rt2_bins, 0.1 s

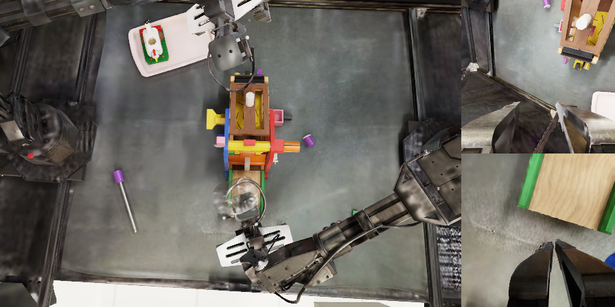R -186 -4 34, 38 15 -91, 34 -94 -2, 0. L 174 6 277, 21 -47 -86, -16 85 -50, 45. Camera -225 26 863, 25 2 -97, 5 -100 0

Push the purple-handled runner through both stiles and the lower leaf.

0 128 128 127 128 128 128 255 129 128 128 127 127 128 70
